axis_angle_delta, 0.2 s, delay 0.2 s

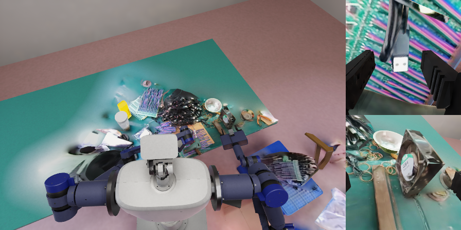R 443 -414 146, 93 2 -37, 12 -96 25, 82. L 389 -114 27, 5 -3 -100, 77 -64 6, 37. Camera -158 -42 1349, 52 0 -85, -4 -100 -2

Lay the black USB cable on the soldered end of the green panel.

right position: 0.0 0.2 0.1; rotation: 0.99 0.04 0.13 0.1
left position: 0.0 0.0 0.6; gripper: 4.7
